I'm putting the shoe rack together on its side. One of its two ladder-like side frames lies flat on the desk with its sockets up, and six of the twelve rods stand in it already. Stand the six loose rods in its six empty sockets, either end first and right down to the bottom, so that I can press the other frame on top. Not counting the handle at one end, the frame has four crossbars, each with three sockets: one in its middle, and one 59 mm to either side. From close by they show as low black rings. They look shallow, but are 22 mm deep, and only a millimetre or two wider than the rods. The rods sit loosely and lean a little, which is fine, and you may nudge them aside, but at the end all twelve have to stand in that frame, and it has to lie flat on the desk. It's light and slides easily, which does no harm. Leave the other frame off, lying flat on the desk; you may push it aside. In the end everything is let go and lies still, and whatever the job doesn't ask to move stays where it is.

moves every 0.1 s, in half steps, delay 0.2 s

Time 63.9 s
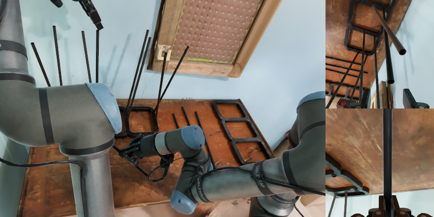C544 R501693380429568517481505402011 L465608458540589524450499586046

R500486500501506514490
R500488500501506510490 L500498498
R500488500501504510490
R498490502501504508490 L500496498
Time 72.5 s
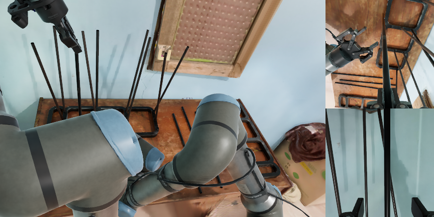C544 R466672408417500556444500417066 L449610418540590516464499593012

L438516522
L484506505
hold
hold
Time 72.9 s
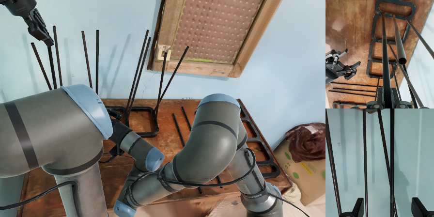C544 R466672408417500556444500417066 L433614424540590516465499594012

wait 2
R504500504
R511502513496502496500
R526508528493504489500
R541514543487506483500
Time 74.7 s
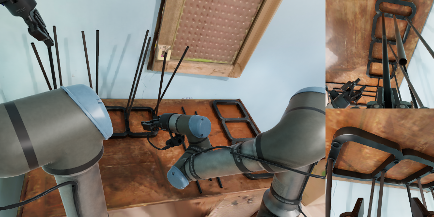C544 R534699427453572552421493438066 L433614424540590515465500594012

R667560436461524481500
R650554431463524483500
R627544431469520486500
R603534439475518490500
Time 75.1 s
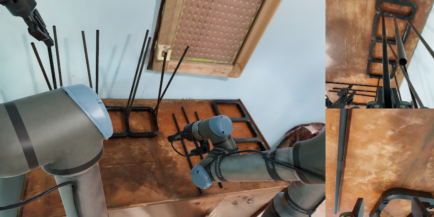C544 R565711416471588537412491453066 L433614424540590515465500594012

R576524453480512493500
R544514469488508497500
R519506485494504498500
R504500496
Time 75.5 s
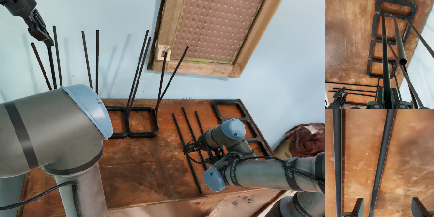C544 R581716407479594527408491462066 L433614424540590515465500594012

R500498502
hold
hold
hold
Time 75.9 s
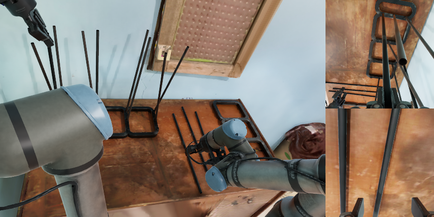C544 R581717406480594526408491463066 L433614424540590515465499594012

R500504500494502496468 L500504498
R502510498488506493468 L498506498
R500510498488506493470 L498506498
R502512498488506493486 L498506498
R500512498489506491500 L500506498
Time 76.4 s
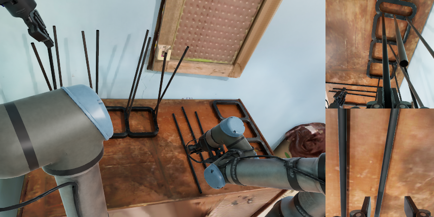C544 R581718406483596522406492466034 L433615423540590515465500594012

R502512500489506491500 L500506498
R500510498488506493500 L502504500
R502510500488506493500 L502506500
R500510498488506493500 L502506500
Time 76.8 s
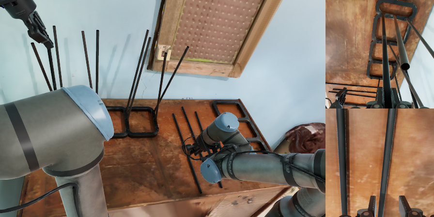C544 R581720406489598516405494469034 L433616423540590515465500594012

R502508500492504495500
R502508498492504495500
R502508498492504495500 L502502502
R500508498490504493500 L502504502
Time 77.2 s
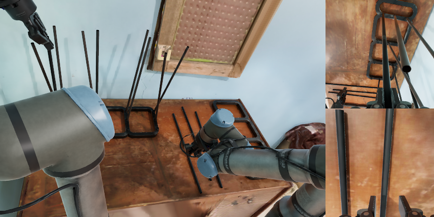C544 R582721406492599511404495472034 L433617423540590515465499594012

R500508498490504493500 L502504500
R500506500494502496500
R500504498494502498500 L500502500
R500504498494502496500
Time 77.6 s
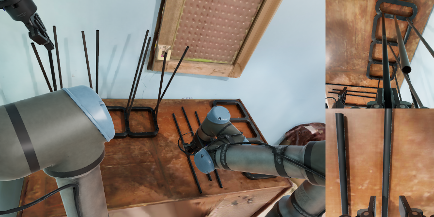C544 R582722406496600506403498475034 L433617423540590515465500594012

R500506498490504495500
R502508498492504493500
R502508498492504495500 L502502500
R502506498
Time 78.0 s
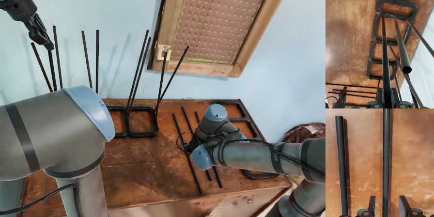C544 R582723406499600502403499477034 L433617423540590516465499594012

R500506500
R500506500
R500508500
R500506500
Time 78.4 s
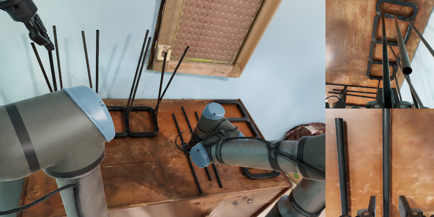C544 R582724406500600500402500478034 L433618423540590515465500594012

R500504498
hold
hold
hold
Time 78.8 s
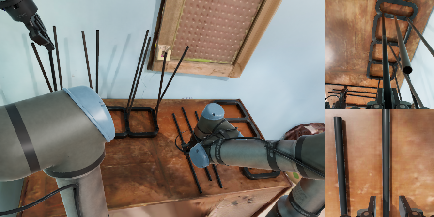C544 R582724406500600500402500478034 L433618423540590515465499594012

hold
R500504500 L500502500
R500506500
R502510500 L498502500
R502512500 L500502500
R502508500
R500506500 L500504500
R500506500
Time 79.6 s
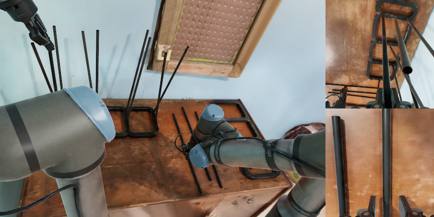C544 R582726406500600500402500478034 L433618423540590515465499594012

R500506500
R502506498 L500502500
R502508498
R502510500 L500504500
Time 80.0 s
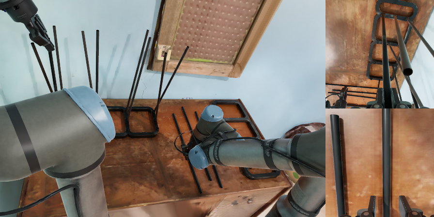C544 R582727406500600500402500478034 L433618423540590515465500594012

R500508500
R500506500
R500504500 L500502500
R500506500 L500504500
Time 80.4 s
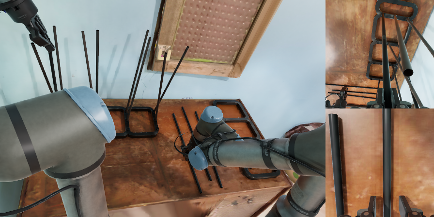C544 R582728406500600500402500478034 L433619423540590516465499594012

R500506500 L500504500
R500506500
R500504500 L502502500
R500504498
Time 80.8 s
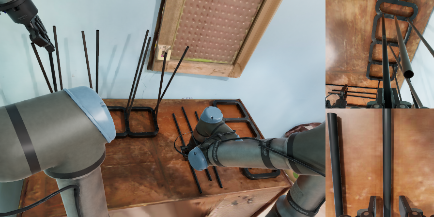C544 R582729406500600500402500478034 L433619423540590515465500594012

R502504498 L502504500
R500504498 L500504500
R500504500 L500506500
R500504500 L500506500
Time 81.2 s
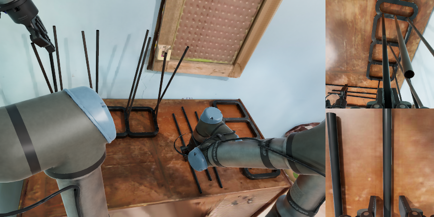C544 R582729406500600500402500478034 L434620423540590515465499594012

L500504500
L500504500
L498504500
L498506500
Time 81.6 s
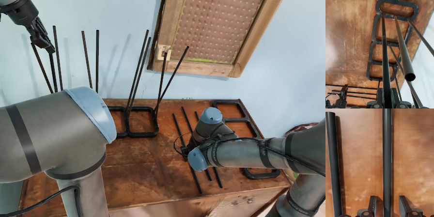C544 R582730406500600500402500478034 L434620423540590515465500594012

hold
hold
hold
hold
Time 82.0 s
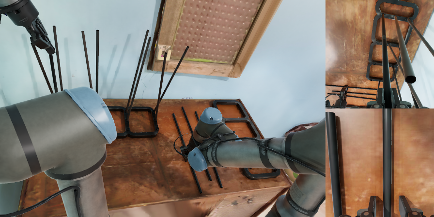C544 R582730406500600500402500478034 L434621423540590515465500594012

R500502500500500500466 L500506500
R500502500500500500466 L500510500
R500502500500500500468 L500514500
R500500500500500500485 L500512500
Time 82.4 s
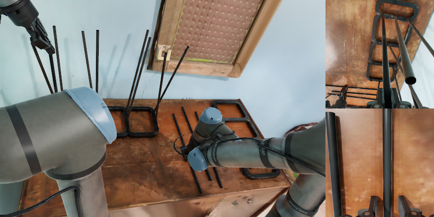C544 R582730406500600500402500478016 L433622423540590515465499594012

R500500500500500500490 L500512500
R500500500500500500490 L500510500
R500494500500500500490 L500508500
R500488500 L500506500
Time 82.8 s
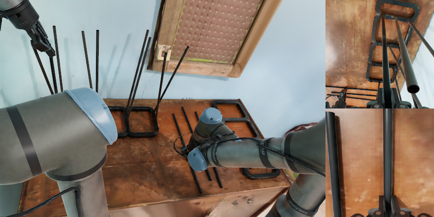C544 R582730406500600500402500478011 L433624423540590515465499594012

R500480500 L500508500
R500474502 L500508500
R500470504 L500508500498500498534
R498468506 L500508500498500498534
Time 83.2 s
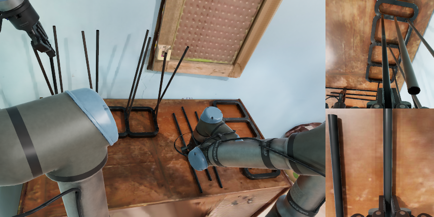C544 R582728406500600500402500478011 L434624423540590516465499594012

R497466508506500502490 L500506500498500498534
R497466510514500503490 L500500500500500500523
R499468512520500503490 L500490500500500500512
R497468512520500503490 L500480500
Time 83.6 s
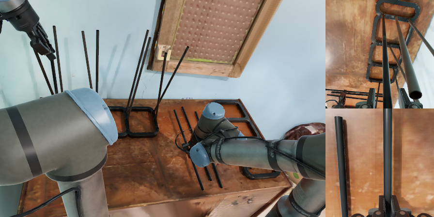C544 R582722407499600503402500478011 L434625423540590515465500594046

R497468512520500505490 L500470502
R495468514520500505490 L500470502
R497470514520500505490 L500468500
R497468514520500503490 L500468500
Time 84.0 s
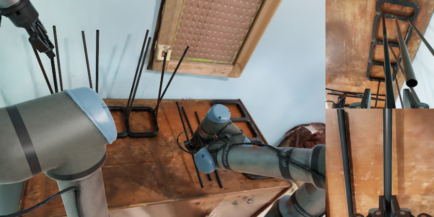C544 R581717409497599514402500478011 L433621423540590515465500594046

R497468512520500503490 L500466500
R495468514520500503490 L500466500
R497470514520500505490 L500466500
R497468514520500505490 L500468500
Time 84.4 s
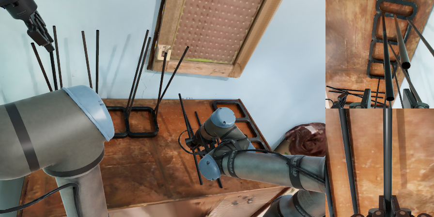C544 R581711411494596527402500478011 L434614423540590515465500594046

R497480510514502503490 L500480500
R497478510514502503490 L504480500
R497478512516500503490 L506476500
R497468514520500505490 L510468501
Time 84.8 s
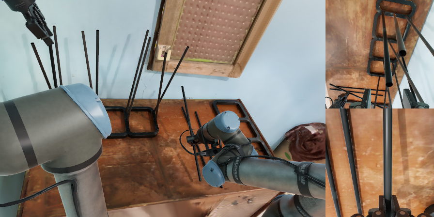C544 R580707413492593536402500479011 L434610423540590515465500594046

R495470516520500503490 L510470501
R497468516518500503490 L512470501
R497470516520500503490 L510468503
R499478510512500503490 L508480503
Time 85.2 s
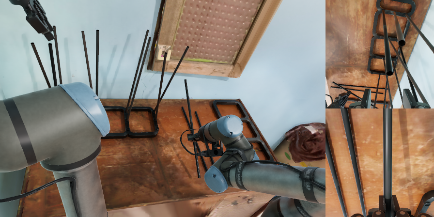C544 R580702416490588547402500478011 L435604423540590515465500594046

R498490504506500502490 L504492502
hold
hold
hold
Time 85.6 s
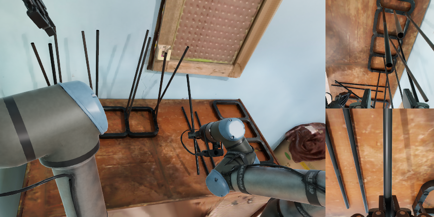C544 R580699417488585552402500478011 L436602423540590515465500594046

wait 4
R494498506502498502490
R487496511504498506490
R481496519507496511490
R476494524509494515490
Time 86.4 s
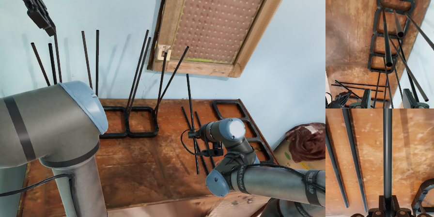C544 R579699418487584552403499477011 L436602423540590515465500594046

R474492530511492515490
R471490534513490517490
R469484536515490519490
R469482538518488521490
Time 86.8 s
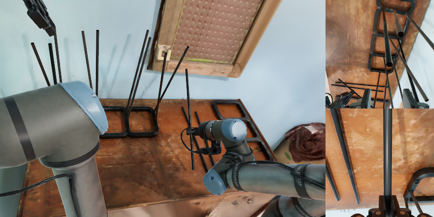C544 R574697423477579557404491473011 L436602423540590515465500594046

R471476538520488522490
R475474538525488520490
R481470535527488520490
R486468531529486520490
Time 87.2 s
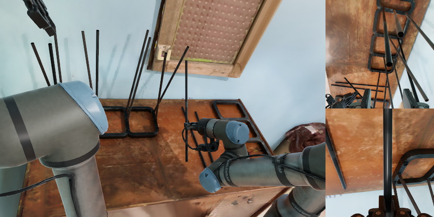C544 R569693430462566564408482464011 L436602423540590515465500594046

R490466525531486518490
R497464520533486516490
R501462514535486515490
R507462509535488515490
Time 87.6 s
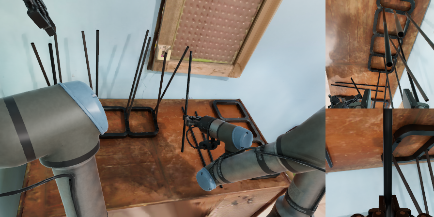C544 R567686435449548572414480453011 L436602423540590515465500594046

R510464501535488513490
R515468493533490510490
R519470487534490506490
R519472483532492506490
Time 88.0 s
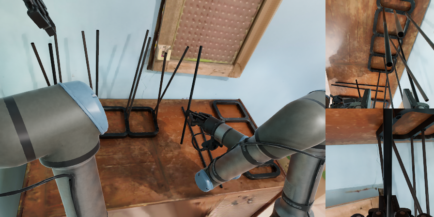C544 R569679435440526576420485442011 L436602423540590515465500594046

R519476481530492504490
R517480481528494504490
R515484481524496504490
R513488483520498503490
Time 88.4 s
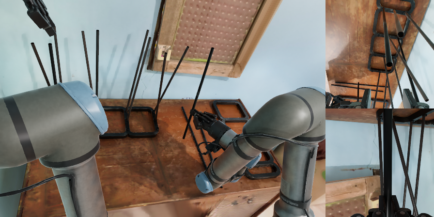C544 R572674432436509576423494436011 L436602423540590515465500594046

R511492487514498501490
R507498490508498499490
R502500496
hold
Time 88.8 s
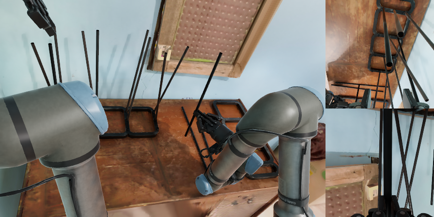C544 R574672429435500576424500435011 L436602423540590515465500594046

hold
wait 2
L512500505
L547500521496498504500
L595502541494494506500
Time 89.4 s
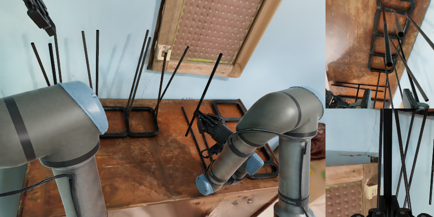C544 R574672429435500576424500435011 L436602423541590515465500594046

L642502559493490510500
L676502561495488510500
L698498557497488510500
L701496543497486508500
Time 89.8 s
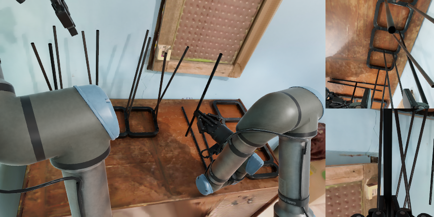C544 R574672429435500576424500435011 L459602432535592514460501592046

L688494532500486506500
L655496519500488504500
L601498512500494502500
L544502503
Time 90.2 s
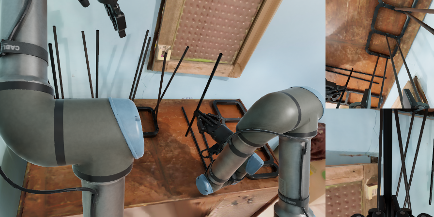C544 R574672429435500576424500435011 L493601439530594516453500588046

L510502503
hold
hold
hold
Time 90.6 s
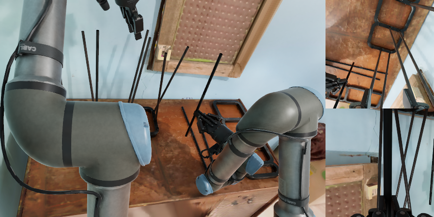C544 R574672429435500576424500435011 L499601439530594516452500588046

L514498503502498500500
L556496502502496500500
L618494499502492500500
L675490489502488500500
L712486478504484498500
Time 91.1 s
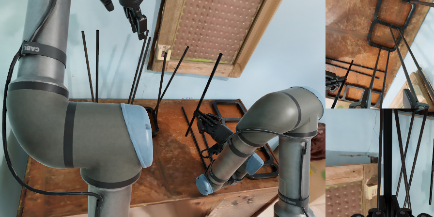C544 R574672429435500576424500435011 L508600439529594518450499587046

L729484463504484494500
L728484449505484490500
L707482439505486490500
L665486442503488490500
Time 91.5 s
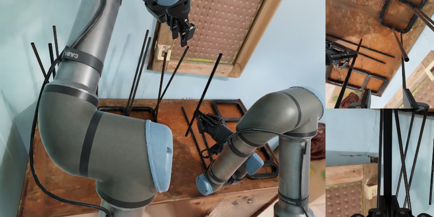C544 R574672429435500576424500435011 L548597433530592524442498581046

L605488458502494494500
L548496479
L512500495
hold
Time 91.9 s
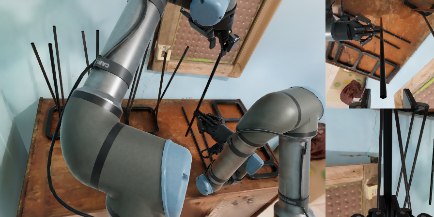C544 R574672429435500576424500435011 L571595425533591527437500578046

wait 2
L511528511
L530578528
L538602533
L525570520
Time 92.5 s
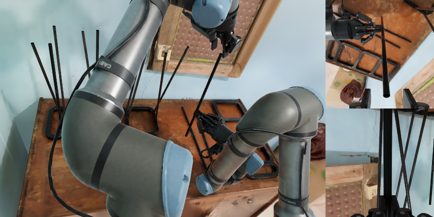C544 R574672429435500576424500435011 L572600427533591527437499578046

L508522505
hold
hold
hold
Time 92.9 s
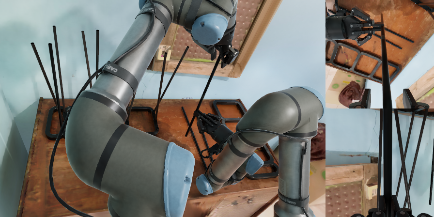C544 R574672429435500576424500435011 L576608430533591527437500578046

L500502500500500500460
L500502500500500498460
L500502500500500498460
L500498500500500500470
L498498500500500500485
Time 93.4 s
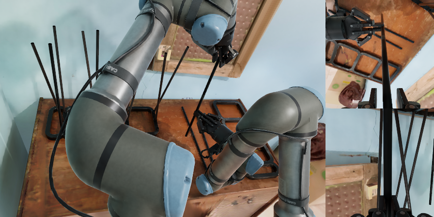C544 R574672429435500576424500435011 L576609430533590527437500578015

L500498502500500500488
L500498500500500498488
L500498500500500500488
R500502500500500500540
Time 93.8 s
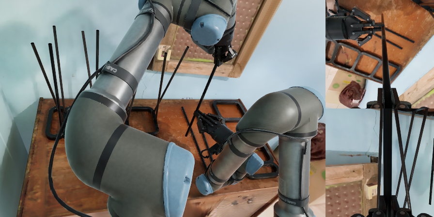C544 R574672429435500576424500435011 L576609430533591526437500578012

R500502500500500500540
R500502500500500500540
R500498500500500502540
R500498500500500502531
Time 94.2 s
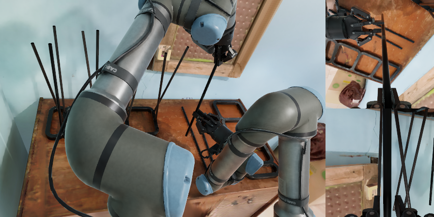C544 R574672429435501576424500435035 L576608430533590527437500578012

R500498500500500500518
R500500500500500500506
hold
hold
